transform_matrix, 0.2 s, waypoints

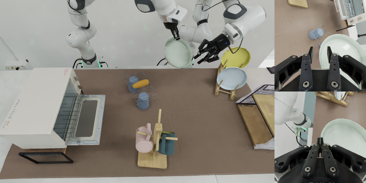R 275 208 397, -20 48 -85, 98 8 -19, 3. L 414 302 354, 22 -74 -63, -31 -67 68, 36. Camera 1051 -58 916, -61 3 -80, 4 100 1
right matrix: 0.021 0.980 -0.200 0.275 0.874 0.079 0.479 0.208 0.485 -0.185 -0.855 0.397; gripper: 0.003
left matrix: 0.925 -0.309 0.222 0.414 -0.043 -0.666 -0.745 0.302 0.378 0.679 -0.629 0.354; gripper: 0.036

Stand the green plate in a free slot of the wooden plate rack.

right matrix: 0.018 0.979 -0.201 0.274 0.878 0.081 0.472 0.208 0.478 -0.185 -0.859 0.397; gripper: 0.000
left matrix: 0.924 -0.308 0.224 0.414 -0.042 -0.667 -0.744 0.302 0.379 0.679 -0.629 0.354
